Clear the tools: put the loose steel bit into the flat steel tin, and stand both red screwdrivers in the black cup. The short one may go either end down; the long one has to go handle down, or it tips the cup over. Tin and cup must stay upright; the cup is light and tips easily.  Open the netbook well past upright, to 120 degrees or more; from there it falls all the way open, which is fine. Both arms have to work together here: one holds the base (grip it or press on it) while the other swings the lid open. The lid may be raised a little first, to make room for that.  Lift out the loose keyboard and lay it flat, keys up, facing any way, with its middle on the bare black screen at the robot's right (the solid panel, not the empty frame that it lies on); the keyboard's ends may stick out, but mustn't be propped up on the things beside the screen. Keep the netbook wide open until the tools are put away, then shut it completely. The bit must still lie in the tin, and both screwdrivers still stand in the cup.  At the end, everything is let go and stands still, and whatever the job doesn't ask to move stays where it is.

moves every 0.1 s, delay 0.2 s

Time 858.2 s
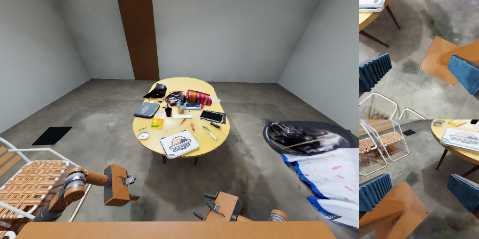C538 R528669299438562548562501578088e634642217 L448664313543588520543499410088e375645251 E500539

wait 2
B505498500
B510497501
B514496502
B517495502
B518495502
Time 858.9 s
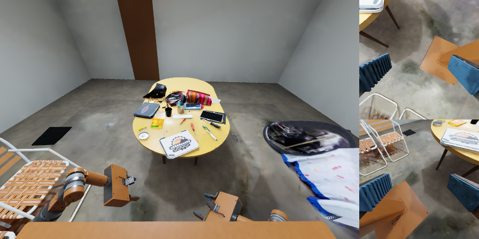C539 R526672302439562548563501578088e632646219 L446667315543588519542499409088e373648254 E500539

B518495502
B518495503
B518495503
B518494503
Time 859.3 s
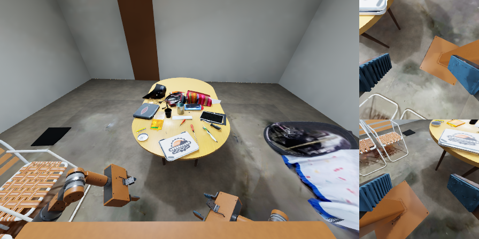C539 R527672303439562549564501577088e632646219 L447667318543588519541499409088e373648257 E500539

B518494503
B518494502
B518495503
B518495503
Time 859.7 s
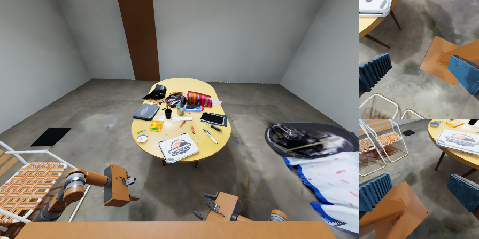C539 R527673303439562548563501578088e633647221 L447668317543588519542499409088e373649256 E500539

B518495503
B518495503
B518495502
B518495502
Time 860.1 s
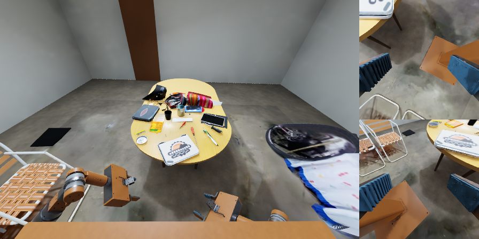C539 R528670301439562548563501578088e634644219 L448665315543588519542499409088e375646255 E500539

B518495503
B518494503
B518494503
B518494503
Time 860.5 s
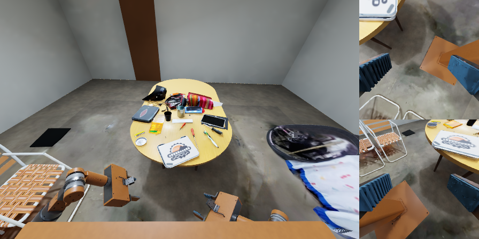C538 R527672303438562547561501579088e634646222 L446667315543588520544499410088e374648253 E500539

B518495503
B518495502
B518495502
B518495502
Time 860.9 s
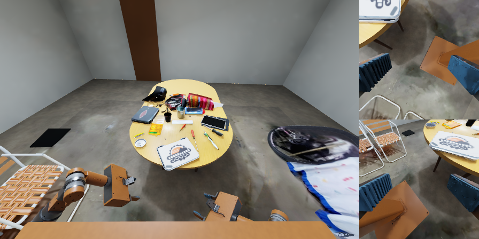C539 R526673303438562548562501578088e632647221 L445668317543588519543499410088e372649255 E500539

B518494503
B518494503
B518494503
B518495503
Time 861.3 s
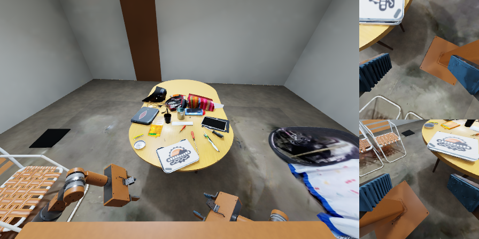C539 R522669300438562548562501578088e629642219 L442664314543588519543499410088e369645252 E500539

B518495503
B518495503
B518495502
B518495502
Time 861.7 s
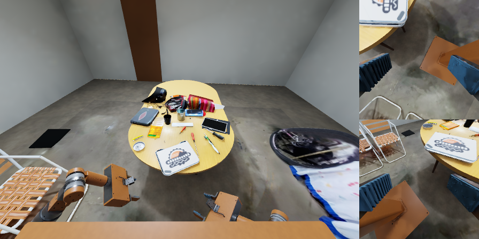C539 R526672303439562548563501578088e632645221 L446667317543588519542499409088e372648256 E500539

B518495502
B518495503
B518494503
B518494503
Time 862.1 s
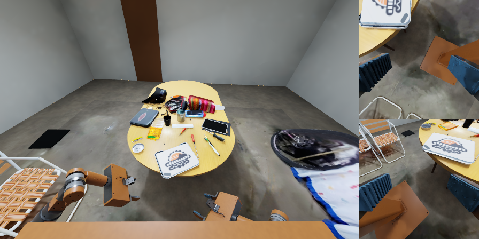C539 R528672304438562548562501578088e634646222 L448667318543588519543499410088e375648257 E500539

B518494503
B518495503
B517495503
B517495502
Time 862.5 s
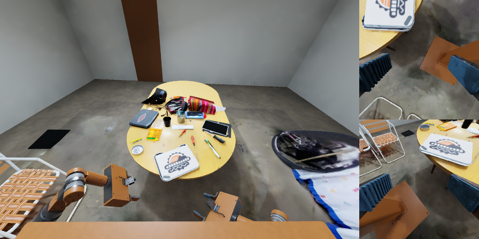C539 R526672302439562549563501578088e632646219 L446667316543588519542499409088e373648255 E500539

B517495502
B518495503
B518495503
B518494503
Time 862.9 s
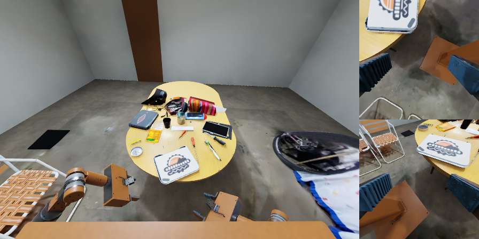C539 R525672302439562549563501578088e630645219 L445666316543588519542499409088e371648255 E500539

B518494503
B518494502
B518495502
B518495503
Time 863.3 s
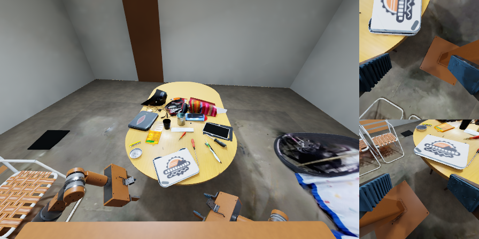C539 R525673302438562548562501579088e632647220 L445668314543588520543499410088e372649253 E500539

B518495503
B518495503
B518494503
B518494502
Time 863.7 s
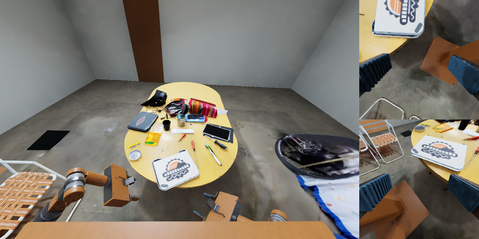C539 R527672302438562548562501578088e633646220 L446667316543588519543499410088e373648254 E500539

B518494502
B518495503
B518495503
B518495503
